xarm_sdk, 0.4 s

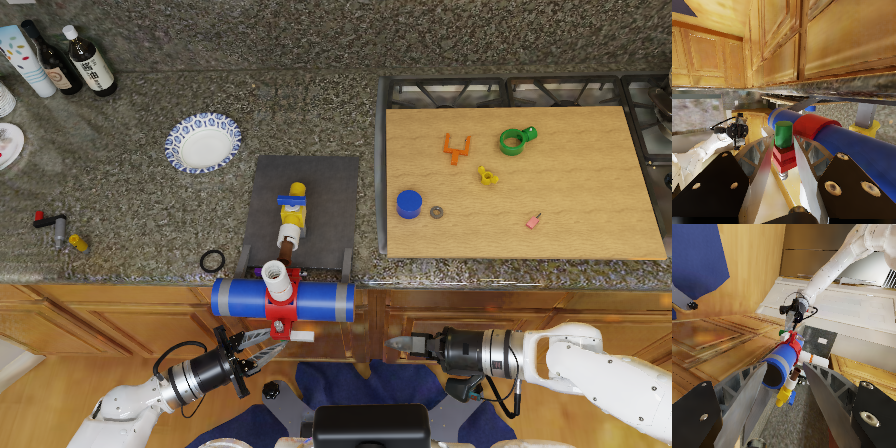R 243 -46 124, 19 92 -33, -16 36 92, 43. L 285 176 48, 43 -90 -1, 90 43 -1, 24. Camera -12 0 1031, 49 6 -87, 0 -100 -7
right.set_servo_cartesian([243.3, -45.9, 123.8, 109.7, 12.7, 172.7])
right.set_gripper_position(429)
left.set_servo_cartesian([284.6, 176.1, 48.0, -119.1, 89.1, 176.4])
left.set_gripper_position(240)

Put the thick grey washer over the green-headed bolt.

right.set_servo_cartesian([283.3, -82.0, 150.4, 118.7, 17.1, 178.2])
right.set_gripper_position(440)
left.set_servo_cartesian([284.6, 176.2, 48.0, -119.6, 89.1, 175.9])
left.set_gripper_position(0)
